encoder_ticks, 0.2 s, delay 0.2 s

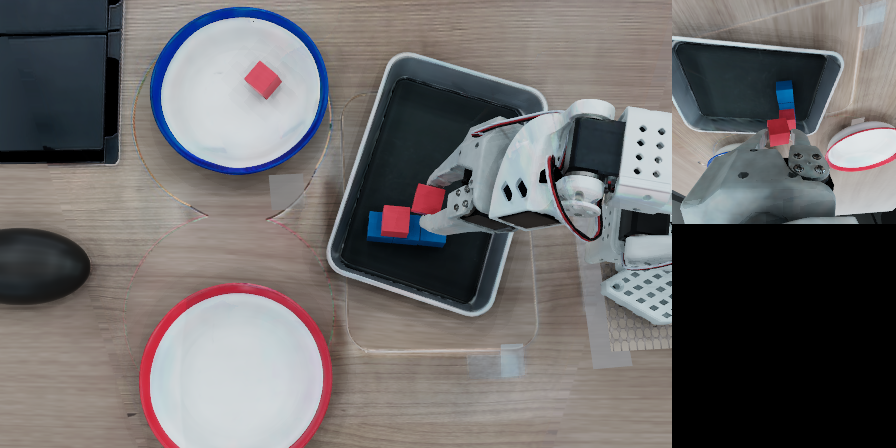R joints 9 -50 55 59 92, 165 -19 80, 43 -5 -90, 19 98 3, 20. Camera 234 124 666, 0 -21 -98, -100 -2 0
2151,1482,2670,2715,3096,20

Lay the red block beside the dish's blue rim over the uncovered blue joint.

2120,1423,2777,2662,3176,7
